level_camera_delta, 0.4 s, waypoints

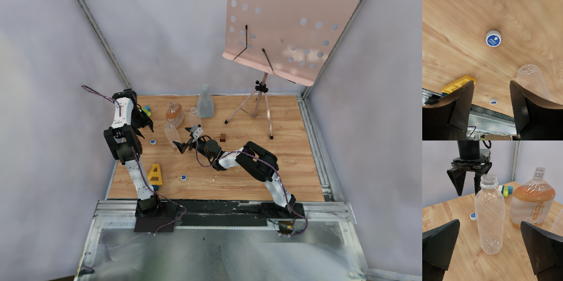R -176 797 482, -81 -20 56, 57 0 82, 90. L -376 848 533, -1 100 0, 75 1 66, 51. Camera 964, -3 87 49, 100 3 0

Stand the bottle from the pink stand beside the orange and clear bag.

R500499500500500500500 L501503499499500499501
